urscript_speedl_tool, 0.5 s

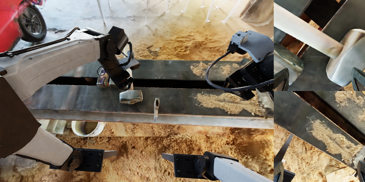R 288 283 179, 6 96 29, 82 -21 53, 98. L -77 455 280, 17 98 8, 61 -4 -79, 84. Camera 549, -2 89 45, 100 2 0

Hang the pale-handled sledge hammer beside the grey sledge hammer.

speedl(in_tool([0.000, 0.000, 0.000, 0.00, 0.00, 0.00]), a=5) # right
rq_move(0) # right
speedl(in_tool([0.023, 0.079, 0.003, -0.13, 0.03, 0.56]), a=5) # left
rq_move(36) # left
